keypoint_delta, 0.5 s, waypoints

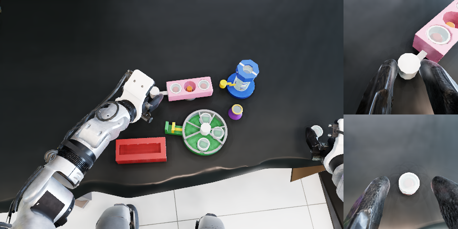R 337 673 206, 5 62 78, 100 1 -7, 43. L -44 691 311, 48 59 64, 80 0 -60, 22. Camera 723, 0 94 35, 100 0 0

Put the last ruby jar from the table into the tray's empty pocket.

R501518512496499501505499500 L500501499483498514518498488
